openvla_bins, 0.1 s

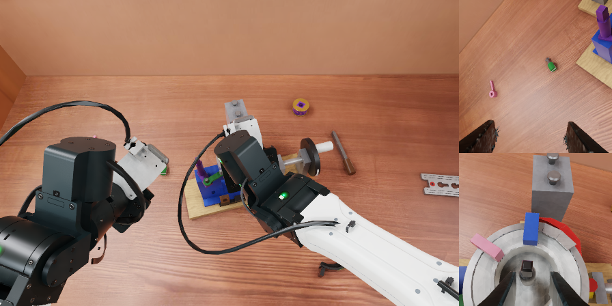R 27 2 635, -14 -34 93, 96 -27 5, 24. L -173 43 528, 1 -24 97, 72 67 16, 50. Camera 754, -6 -49 -87

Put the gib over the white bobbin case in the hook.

139 131 123 127 133 132 67 128 128 128 128 128 128 139
